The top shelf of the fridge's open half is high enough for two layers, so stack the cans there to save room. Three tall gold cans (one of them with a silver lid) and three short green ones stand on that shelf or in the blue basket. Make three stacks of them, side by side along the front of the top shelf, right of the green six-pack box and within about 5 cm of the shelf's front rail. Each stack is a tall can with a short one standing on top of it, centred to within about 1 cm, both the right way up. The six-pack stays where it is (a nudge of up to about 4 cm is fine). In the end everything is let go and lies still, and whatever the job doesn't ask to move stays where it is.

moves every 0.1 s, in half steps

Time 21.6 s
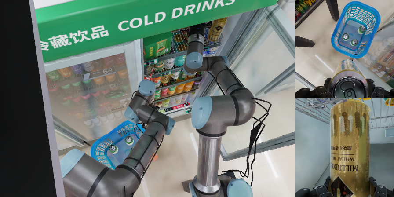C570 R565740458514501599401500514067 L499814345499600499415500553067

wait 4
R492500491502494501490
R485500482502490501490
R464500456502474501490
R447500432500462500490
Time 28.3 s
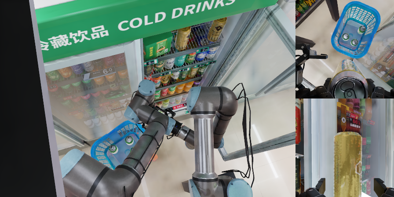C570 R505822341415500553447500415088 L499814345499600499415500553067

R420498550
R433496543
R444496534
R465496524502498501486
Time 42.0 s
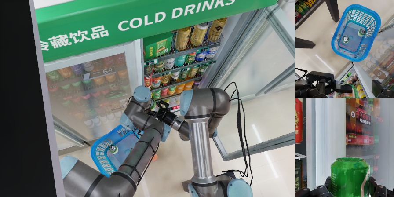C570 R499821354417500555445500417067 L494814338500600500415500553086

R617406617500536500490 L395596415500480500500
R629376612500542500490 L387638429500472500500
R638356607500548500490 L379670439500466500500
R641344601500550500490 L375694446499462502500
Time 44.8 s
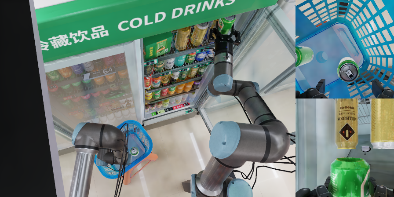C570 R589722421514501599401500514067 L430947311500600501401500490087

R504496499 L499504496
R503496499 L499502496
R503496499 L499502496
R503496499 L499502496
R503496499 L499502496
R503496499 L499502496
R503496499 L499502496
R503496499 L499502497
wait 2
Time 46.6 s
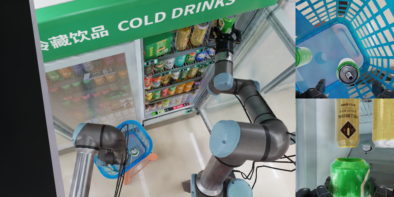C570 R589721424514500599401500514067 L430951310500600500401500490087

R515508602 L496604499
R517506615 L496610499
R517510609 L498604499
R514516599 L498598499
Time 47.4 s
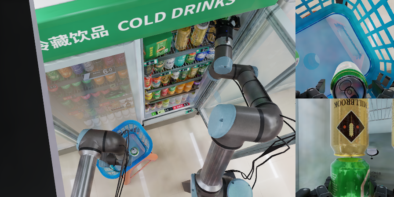C570 R592724443514501599401500514067 L429972310500600500401500490087

R502512507501500498514 L500508500500500500460
R501508504500500500510 L500500500
R501504503500500500510 L500494500500500500472
R500502500500500500510 L500490500500500500477
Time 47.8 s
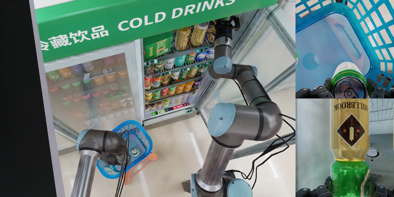C570 R592725444514500599401500514073 L429973310500600500401500490067

R498500487500500500510 L501478498500500500477
R497502476 L501464503500500500477
R493502439 L501426504
R486498407 L501392504
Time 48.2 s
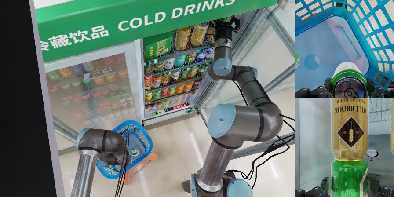C570 R592726442514500599401500514077 L429970310500600499401500490067

R478506375500496500511 L501346504
R469514351500494500511 L501310504
R448546344500482500511 L503282505
R431574345500472500511 L503268503
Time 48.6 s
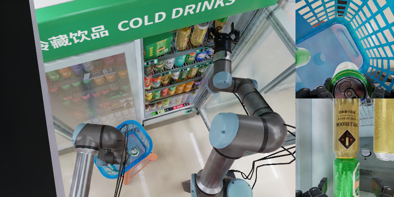C570 R588728425511500599401500511085 L429948310500600499401500490067

R413606349500460500505 L519262513502506501490
R399628353500452500500 L536262518502510501490
R390640356500448500500 L565272534500520500490
R385648357500444500500 L588280546500528500490
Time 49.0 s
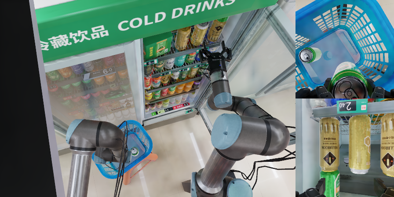C570 R577742407492500600400500492088 L433920313500600500400500494067

R383654356500444500500 L606288556500534500490
R383656356500444500500 L617294560500538500490
R383656356500442500500 L622296564500538500490
R383656356500442500500 L626298565502540501490
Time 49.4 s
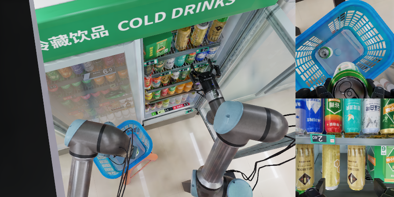C570 R563761391469500595405500469088 L446896320500600499400500509067

R383656356498442499500 L628298565502540501490
R384656354498442499500 L628298565502540501490
R384656354498442499500 L628298565500540500490
R384656354500442500500 L627298567500540500490
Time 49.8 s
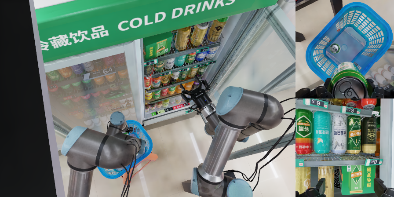C570 R550777376449500586414500449088 L459875327499600499403500523067

R384654354499444502500 L627298569501540498490
R384656354499444502500 L629298568501540498490
R378654359499446502500 L629298568503540499490
R375652362498448499500 L630298566503538499490
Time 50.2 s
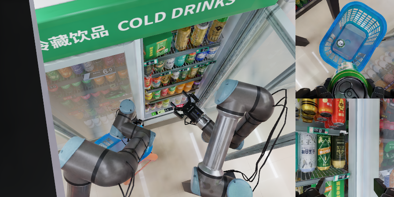C570 R535798357429500570430500429088 L476848336500600499409500541067

R370640377498454499500 L624306558502532501490
R368630391498462499500 L620316552502526501490
R377608413500472500500 L604340541500518500490
R388590431500480500500 L592360535500512500490
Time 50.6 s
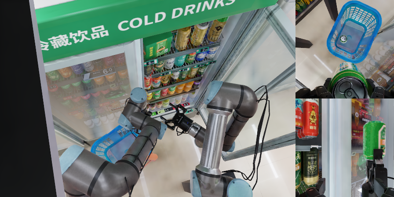C570 R519814344418500557443500418088 L490827343499600500414500551067

R413566452500486500500 L572394524501508498490
R433548467500490500500 L555420518
R456530479500494500500 L537446510
R475518487 L523466506
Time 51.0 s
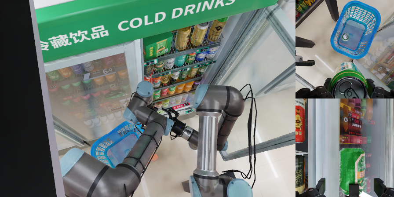C570 R511821339415500553447500415088 L497817345500600499415500553067

R485510493 L513480504
R493504496 L508488503
R497502497 L506490502
L504492501
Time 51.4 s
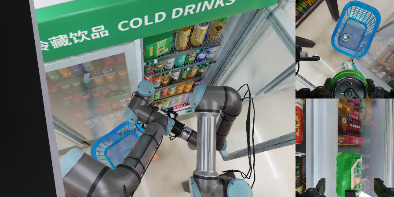C570 R509821339415500553447501415088 L498816345500600499415500553067

L504494501
L504494501
L504494501
L504494501
L504494501
L504494501
L504496501
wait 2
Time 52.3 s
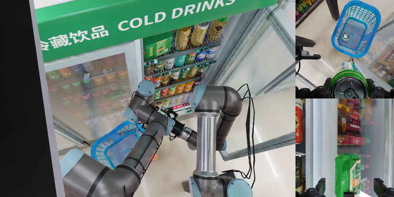C570 R509821339415500553447500415088 L499815345500600500415500553067

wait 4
R489500507
R480500515
R456498530
R437496544
R426496551
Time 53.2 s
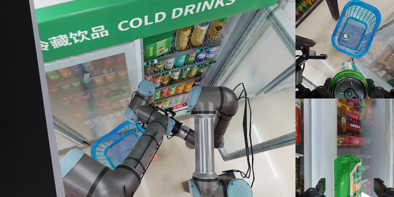C570 R505822341415500553447500415088 L499815345500600500415500553067

R422496552
R432496545
R444496536
R465496524500500500487
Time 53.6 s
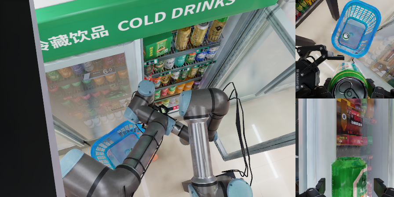C570 R497822347415500553447500415088 L499815345500600500415500553067

R480496515500500500487
R491496508500500500460
R497498503500500500460
R497498501500500500465
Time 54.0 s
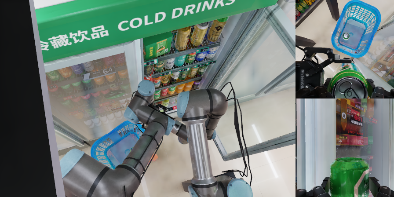C570 R495822348415501553447500415074 L499815345500600500415500553067

R499496502502500501471
R497496501502500501479 L500498500499500502514
R499496502502500501479 L500498500499500502514
R499496502502500501479 L500498500499500502514
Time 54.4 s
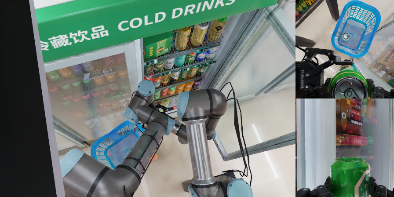C570 R495822348415500553447500415067 L498815345500600500415500553069

L500498500500500500514
R506498513 L495498490502500501511
R513498523500502500490 L488498479
R535494554500506500490 L469494448
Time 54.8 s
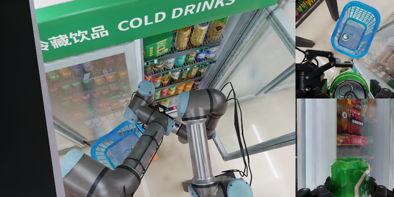C570 R495822348415500553447500415067 L498815345500600500415500553081

R553492583500510500490 L452492421
R576462603500518500490 L442512407500494500505
R593436615502524501490 L438534402500490500505
R605396615502530501490 L442582409500480500505
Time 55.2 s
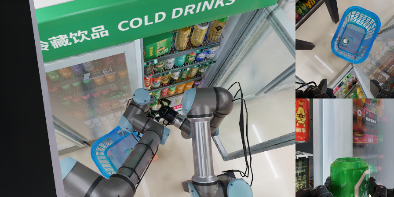C570 R503818360419500558442500419067 L492816334499600500414500552084

R615364612502536501490 L446626421500472500505
R619340607500540500490 L452664429501466498500
R622326603500542500490 L454694434500462500500
R623320600500542500490 L456710435500458500500
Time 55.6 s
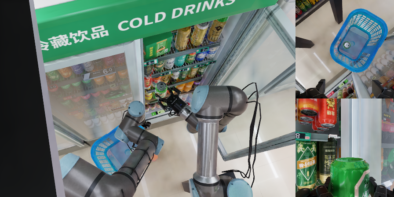C570 R517801373429500570430500429067 L486834326500600500408500540087

R625316598500542500490 L456718435500458500500
R626316596500542500490 L456722435500456500500
R626314596500544500490 L456724437500456500500
R624314596500544500490 L456724437500456500500
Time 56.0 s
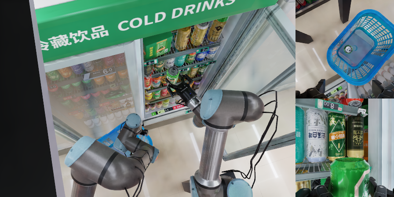C570 R532779386442500582418499442067 L481861319499600500403499523087

R624314596500544500490 L456726437500456500500
R624314596500544500490 L457726438500456500500
R625314594500542500490 L457726439500458500500
R627312595503542499490 L462728443500462500500
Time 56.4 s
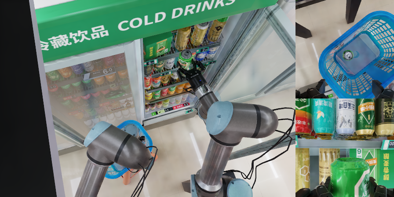C570 R544760396456501590410499456067 L477885312499600500400499507087

R625312594503542499490 L466728451501466498500
R620322590503542499490 L473730461501472498500
R613330586502540501490 L477732467501478498500
R598352572500534500490 L485722476500484500500
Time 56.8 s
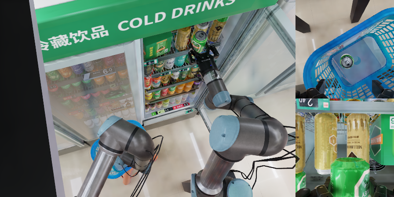C570 R561737409474500597403500474067 L473916307500600500400500493087

R585372562500528500490 L489710484500490500500
R563402546500522500490 L493682489
R548426533500516500490 L496656494
R531450521502510501490 L497618497
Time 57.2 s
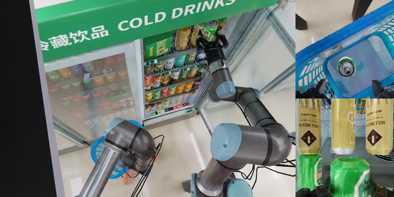C570 R568725415483501599401500483067 L472937305500600500401500490087

R519468513502506501490 L499588497
R511480506 L499556497
R508488503 L498532499
R504492501 L498516499
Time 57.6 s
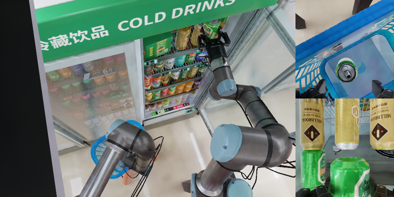C570 R570722416485500599401499485067 L472947305500600500401500490087

R504492499 L500508500
R503494499
R503494499
R503494499
R503494499
R503494499
R503494499
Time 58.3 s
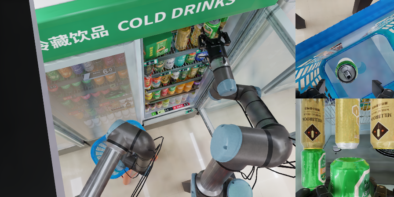C570 R570722416486500599401499486067 L472948305500600500401500489087

R502496501
hold
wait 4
R498502512 L500512500
R497502522 L500526500
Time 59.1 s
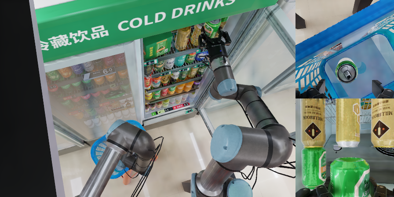C570 R571721417486500599401500486067 L472948305500600500401500489087

R492504550 L501560498
R488506574 L501590498
R483506596 L501604498
R481506608 L503610499
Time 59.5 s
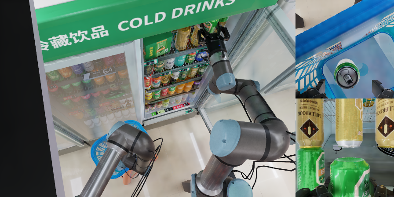C570 R570721424486500599401500486067 L472957305500600500401500489087

R481514601 L503604499
R483520591 L503598499
R487526565 L501582498
R490532543 L500566500
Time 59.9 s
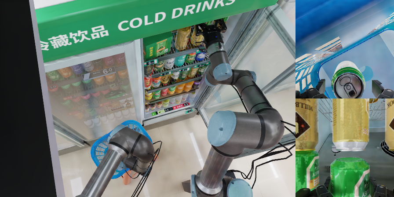C570 R568722435486500599401500486067 L472969305500600500401500489087

R492526523 L500544500500500500460
R494520511 L500524500500500500460
R496512505501500498514 L500508500500500500460
R497508503501500498510 L500500500
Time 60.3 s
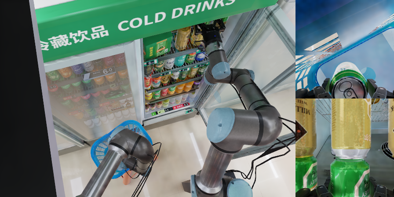C570 R568725437486500599401500486067 L472973305500600500401500489069

R497506501498500499510 L500494500500500500472
R497504501498500499510 L500490500500500500478
R498504487498500499510 L500478500500500500478
R500504475 L503464503500500500478
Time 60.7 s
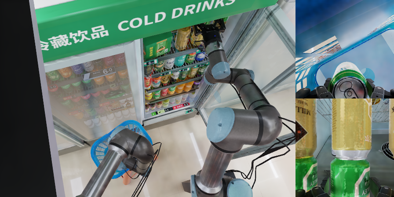C570 R568725437486500599401500486077 L471972304499600500401499489067

R504502436 L503426505
R510502404 L503392505
R509512372500496500511 L503344505
R505524352500494500511 L503308505
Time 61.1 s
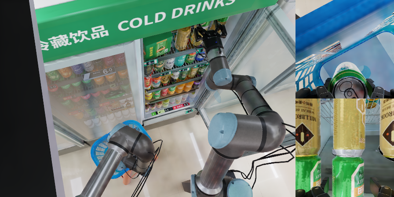C570 R569725427486500599401500486077 L472961304499600499401499489067

R483560347500484500511 L503282505
R462594348500474500511 L503266505
R440626352500466500505 L508260515501508498490
R424648353500460500500 L513258525501514498490
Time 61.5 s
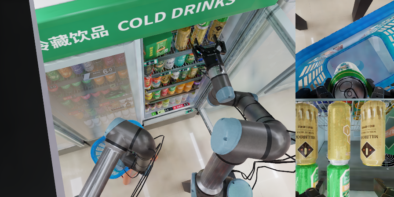C570 R565735409477500597403500477088 L472934306499600500400499490067

R415662354500456500500 L519260544501524498490
R412670353500454500500 L527264559500532500490
R410672352500454500500 L533268572500538500490
R408674352500452500500 L536270581500542500490
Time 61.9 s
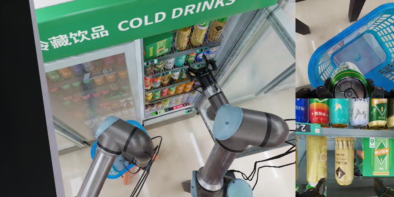C570 R555755392459500591409500459088 L475906312500600500400500502067

R408674352498452499500 L537270586500544500490
R408674352498452499500 L538270588500544500490
R408674352498452499500 L538270588500546500490
R408674352500452500500 L539270591503546499490
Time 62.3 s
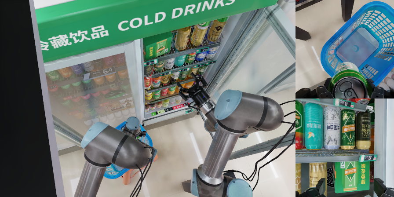C570 R544775375442500581419500442088 L480879323499600499402500521067

R409674350500452500500 L539270591503546499490
R409674350500452500500 L539270591503546499490
R402672352498454499500 L542270590501544498490
R396670356498456499500 L545270588500542500490
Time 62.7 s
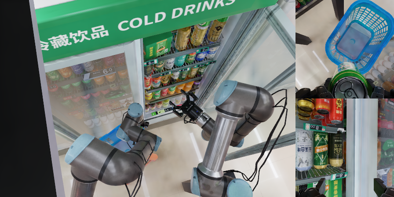C570 R534794360428500570430500428088 L484855332500600500407500537067

R386656372498462499500 L554282579500536500490
R378642386500466500500 L563294569500530500490
R383616409499474502500 L568322554500522500490
R391596428499480502500 L568348542501514498490
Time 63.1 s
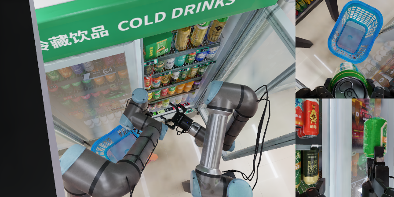C570 R521812346418500558442501418088 L491830342499600499413500550067

R414570448499488502500 L558384528503508499490
R432552463500492500500 L546414519
R456534475 L532444511
R473520485 L521466507
